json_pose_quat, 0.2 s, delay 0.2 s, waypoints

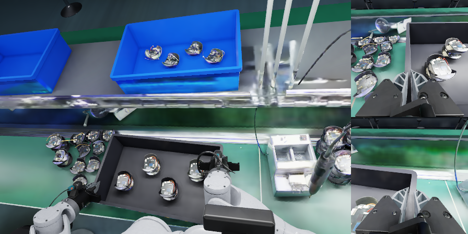R 359 71 104, 76 3 -65, 3 -100 0, 6. L 207 563 104, 74 -6 -67, -7 -100 0, 5. Camera 7 0 987, 49 26 -83, 14 -97 -22
{"right": {"position": [0.359, 0.071, 0.104], "rotation": [0.008, -0.907, -0.015, -0.421], "gripper": 0.006}, "left": {"position": [0.207, 0.563, 0.104], "rotation": [0.017, 0.913, -0.033, 0.407], "gripper": 0.005}}

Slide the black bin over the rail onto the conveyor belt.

{"right": {"position": [0.378, 0.058, 0.107], "rotation": [0.009, -0.905, -0.017, -0.425], "gripper": 0.000}, "left": {"position": [0.206, 0.544, 0.107], "rotation": [0.017, 0.910, -0.037, 0.413], "gripper": 0.001}}
